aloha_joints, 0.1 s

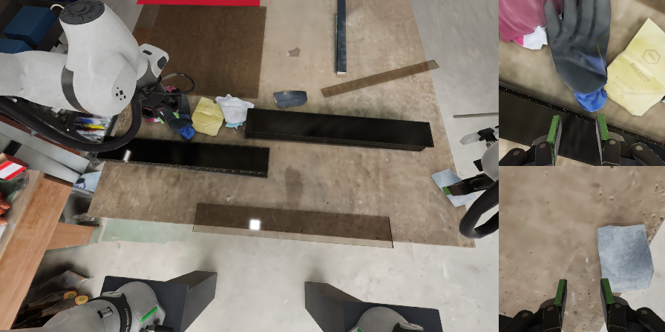R joints 10 2 -37 -152 10 157 -56, 386 -528 80, 6 1 -100, 39 -92 2, 41. L joints 6 11 -9 -133 5 149 -28, 547 303 115, 10 1 -100, 40 -92 3, 42. Camera 188 0 675, 35 7 -93, 8 -100 -4
[0.109, 0.195, -0.154, -2.320, 0.092, 2.608, -0.497, 0.46, 0.176, 0.042, -0.645, -2.661, 0.167, 2.740, -0.981, 0.45]

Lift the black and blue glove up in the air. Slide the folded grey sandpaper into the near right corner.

[0.089, 0.309, -0.147, -2.210, 0.108, 2.570, -0.544, 0.46, 0.149, 0.176, -0.609, -2.591, 0.320, 2.741, -1.141, 0.45]
